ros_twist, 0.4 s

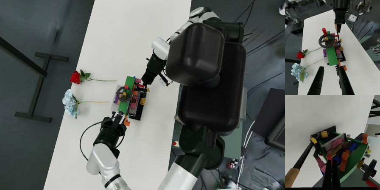R 248 -69 217, 27 55 -79, 18 78 61, 0. L 333 175 335, -5 -72 -70, -96 22 -17, 36. Camera 198 234 1250, 5 -22 -97, -98 -22 0

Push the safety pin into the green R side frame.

right_twist: {linear: {x: -0.018, y: 0.008, z: 0.020}, angular: {x: 0.68, y: 0.46, z: -0.76}}
right_gripper: {position: 0.000}
left_twist: {linear: {x: 0.000, y: 0.000, z: 0.000}, angular: {x: 0.00, y: 0.00, z: 0.00}}
left_gripper: {position: 0.036}
